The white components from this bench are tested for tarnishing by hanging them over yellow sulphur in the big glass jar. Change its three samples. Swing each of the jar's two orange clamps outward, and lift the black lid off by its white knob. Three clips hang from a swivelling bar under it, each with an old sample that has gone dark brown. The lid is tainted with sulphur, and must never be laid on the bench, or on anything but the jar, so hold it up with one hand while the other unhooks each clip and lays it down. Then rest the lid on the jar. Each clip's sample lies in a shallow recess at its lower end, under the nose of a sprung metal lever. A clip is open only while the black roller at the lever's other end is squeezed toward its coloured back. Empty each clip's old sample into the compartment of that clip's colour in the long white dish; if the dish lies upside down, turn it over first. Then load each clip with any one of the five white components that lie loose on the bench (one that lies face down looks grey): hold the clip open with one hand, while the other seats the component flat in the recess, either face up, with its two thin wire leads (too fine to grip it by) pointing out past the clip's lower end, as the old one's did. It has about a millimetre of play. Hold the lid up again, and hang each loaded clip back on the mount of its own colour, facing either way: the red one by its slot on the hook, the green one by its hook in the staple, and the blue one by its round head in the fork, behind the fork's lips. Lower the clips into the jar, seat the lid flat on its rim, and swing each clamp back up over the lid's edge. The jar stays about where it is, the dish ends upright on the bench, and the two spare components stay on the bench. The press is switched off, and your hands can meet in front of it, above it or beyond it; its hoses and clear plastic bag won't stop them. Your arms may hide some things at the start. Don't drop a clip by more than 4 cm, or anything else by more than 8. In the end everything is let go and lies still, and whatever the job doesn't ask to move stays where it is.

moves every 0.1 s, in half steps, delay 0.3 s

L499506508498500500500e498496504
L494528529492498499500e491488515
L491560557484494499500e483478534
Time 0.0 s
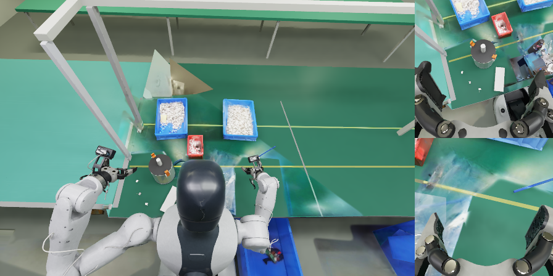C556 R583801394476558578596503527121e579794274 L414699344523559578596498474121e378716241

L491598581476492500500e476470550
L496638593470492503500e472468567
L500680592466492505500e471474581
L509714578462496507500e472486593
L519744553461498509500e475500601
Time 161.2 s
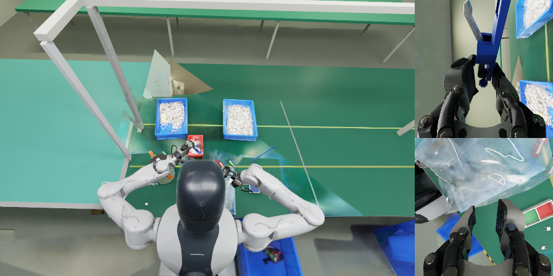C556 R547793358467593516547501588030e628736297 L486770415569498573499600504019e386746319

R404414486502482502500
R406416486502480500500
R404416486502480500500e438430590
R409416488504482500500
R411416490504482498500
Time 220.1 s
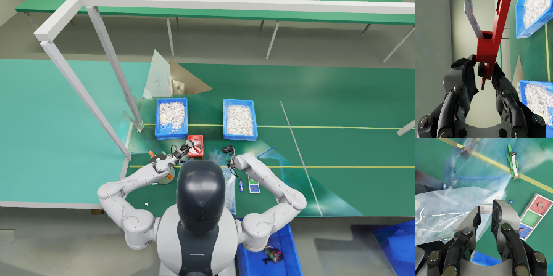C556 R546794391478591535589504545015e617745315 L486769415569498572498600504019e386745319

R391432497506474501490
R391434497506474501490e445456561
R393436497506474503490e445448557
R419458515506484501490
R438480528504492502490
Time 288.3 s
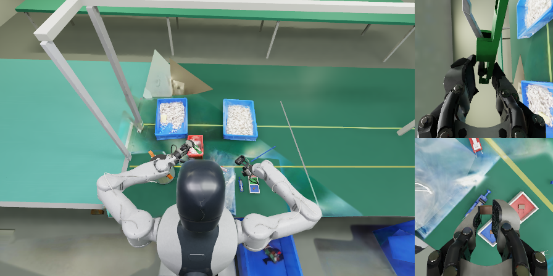C556 R575815386469589532572500570016e628736297 L486769415569497572498600506019e387733325

R552534495
R568544492496502496490
R544528494e499512494
R532534497e496518500
R532548497
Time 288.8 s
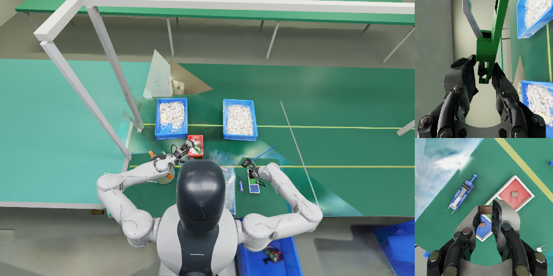C556 R588823385471591531572500569016e629737295 L486769415569497572498600506019e387733325

R538558493496500498490
R520532494
R502528498
R496532500
R498538498
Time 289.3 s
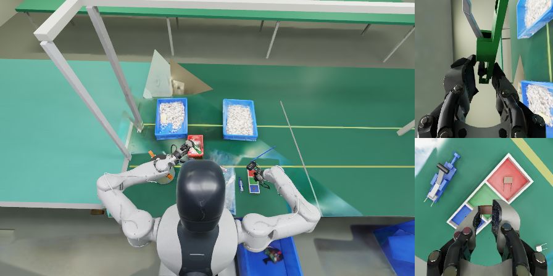C556 R598833384473592529573500569016e628740295 L486769415569497572498600506019e387733325

R498532498
R498526500
R498520498
R498516498
R496516500
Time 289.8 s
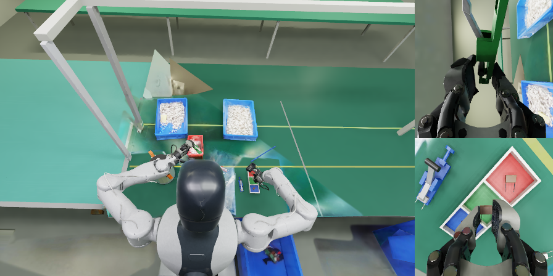C556 R598840384473592529573500569016e627742297 L486769415569497572498600506019e387733325

R496516500
R496516500
R498512498
R498506498
R496502500
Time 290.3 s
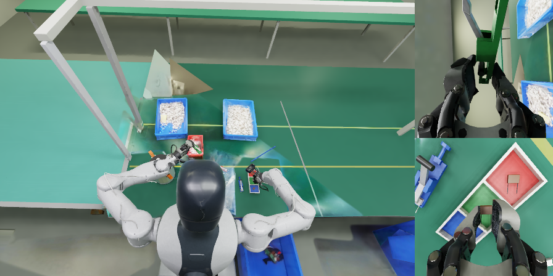C556 R598844384472592529573500569016e626744299 L486769415569497572498600506019e387733325

hold
hold
hold
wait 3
R500500500500500500516
R500500500500500500516
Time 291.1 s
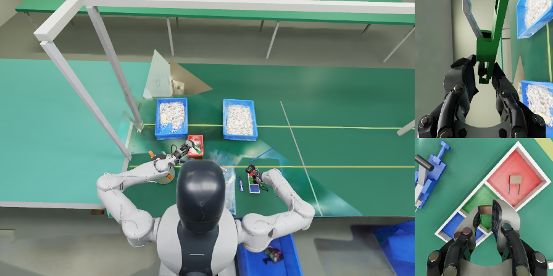C556 R598845384472592529572500569016e626744299 L486769415569497572498600506019e387733325

R500500500500500500513
hold
hold
hold
hold
hold
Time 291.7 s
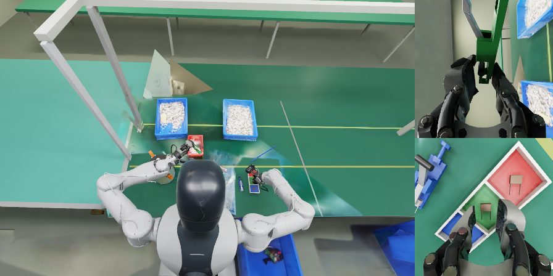C556 R598845383472592529572500569030e626744299 L486769415569497572498600506019e387733325

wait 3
R488458495500498500500
R473416492500494500500
R447398489502490500500
R428408480502486500500
R411416472502482502500
R413416473502484500500
R413416471502484500500
R411416472502482500500
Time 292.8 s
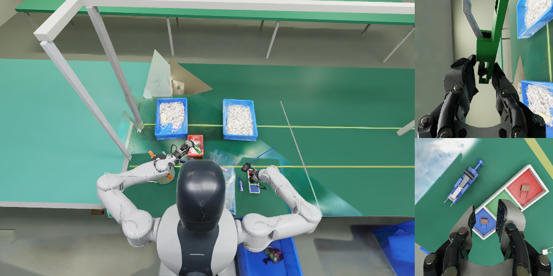C556 R585828379471592525567501575030e629738294 L486769415569497572498600506019e387733325

R413416471500484500500
R411416474502484500500
R407416474502482500500
R407416472502480502500
R407416474502482502500e484514544
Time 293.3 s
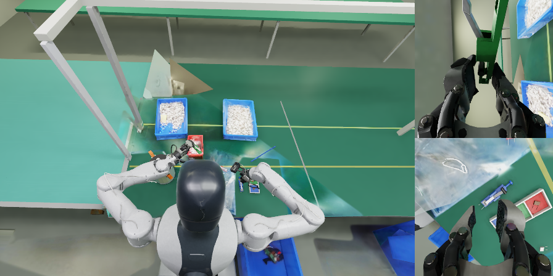C556 R564808371468593520556501583030e629735295 L486769415569497572498600506019e387733325

R407416474502482500500e477516554
R403420470502480502500
R405418470502480502500
R407416472502482500500
R407416472502482500500
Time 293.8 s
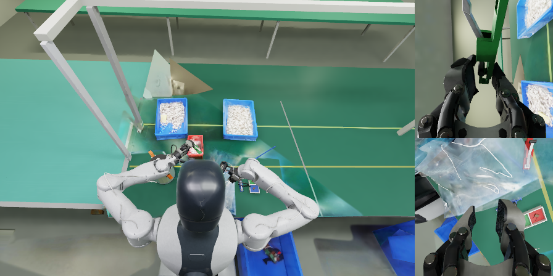C556 R542788363466593515544501590030e625737305 L486769415569497572498600506019e387733325

R405416470502480500500e447454583
R407416470502480500500e443438579
R411416474504482500500
R411418472504482500500
R438454479502486500500
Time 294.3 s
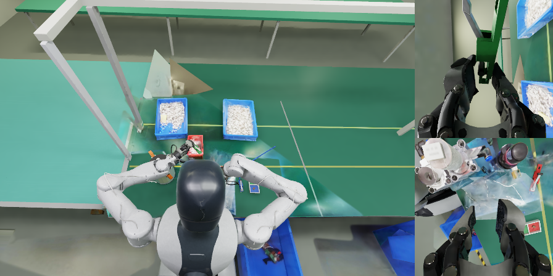C556 R520769355464593509531503595030e614733323 L486769415569497572498600506019e387733325

R467488491502492498500e481452514
R486508495e498458500
R492504499
R492506497502498500500
R488506495
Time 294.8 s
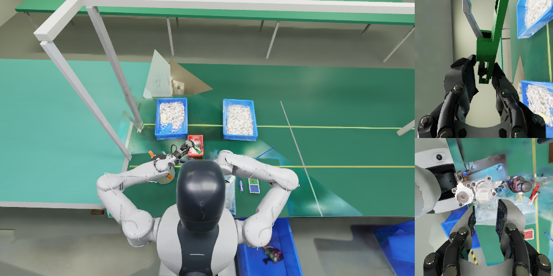C556 R505758350464593506521502598030e603721334 L486769415569497572498600506019e387733325

R490506495500496500500e500462496
R493504495e501462494
R504500504
R504500504
hold
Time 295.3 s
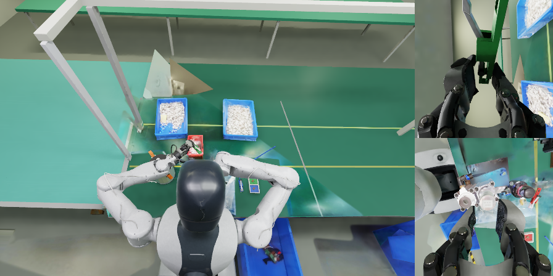C556 R502759349463593505518502598030e602716335 L486769415569497572498600506019e387733325

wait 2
R500508500
R498516500
R498520500e502480496
R500518498e501474494
R504514502
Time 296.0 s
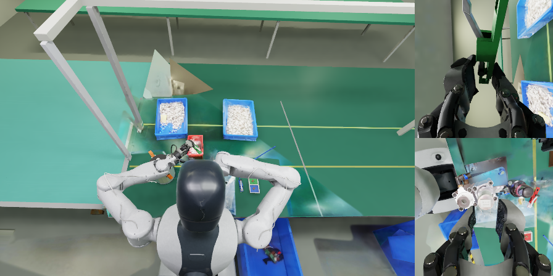C556 R502760349464593506518501598030e602714334 L486769415569497572498600506019e387733325

R502508500
R500510500
R500512498e500482496
R500512498e499478494
R504506500
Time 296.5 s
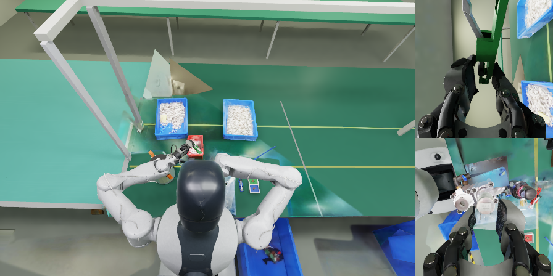C556 R502763349464593506519501598030e603711333 L486769415569497572498600506019e387733325

hold
R500500498500500498470
R500500500500500498471
R500500500500500500483
R502500498500500500486
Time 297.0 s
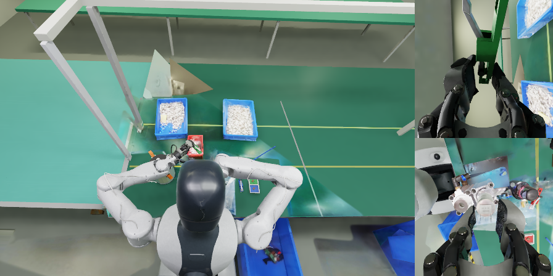C556 R502765349464593506519501598024e603709332 L486769415569497572498600506019e387733325

R502500498500500500486
R500500498500500500486
hold
hold
hold
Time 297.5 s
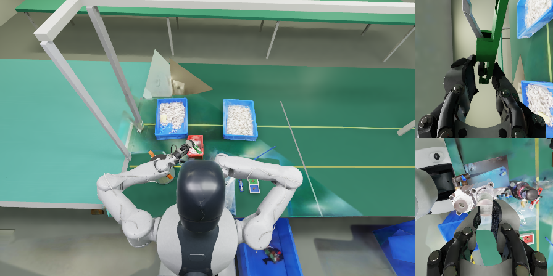C556 R502765349464593506519501598015e603709332 L486769415569497572498600506019e387733325

hold
R501474514500506500490
R502448526502512502490
R505466552507522505490
R508502566507530507490
R511518553503526506490
R511520553503524506490
R510522563505528506490
R511520553502524504490
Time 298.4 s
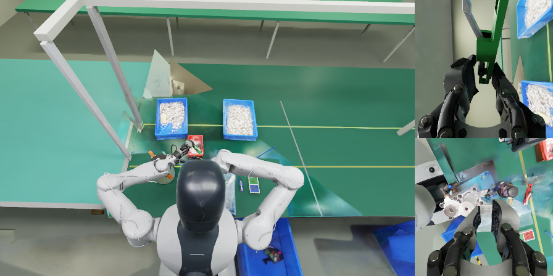C556 R503760360462591515535499594015e603708332 L486769415569497572498600506019e387733325

R509520551503524506490
R510522563505530508490
R511522551503524506490
R509522551502524504490
R507524562503528506490
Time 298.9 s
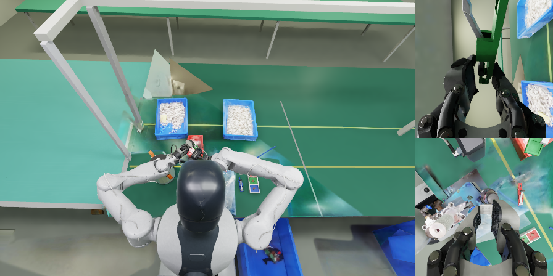C556 R505764374462588528555497583015e604710332 L486769415569497572498600506019e387733325

R504520548502522504490
R491518539500512502490
R478516542500508502490
R470516543
R469512533
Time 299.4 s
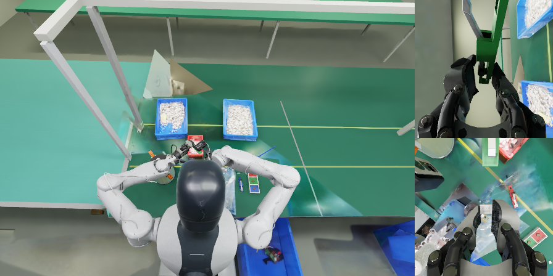C556 R507768388465586538572498570015e602713334 L486769415569497572498600506019e387733325

R476508520e474516518
R479504516e479516514
R481504514
R483502514
R491502507
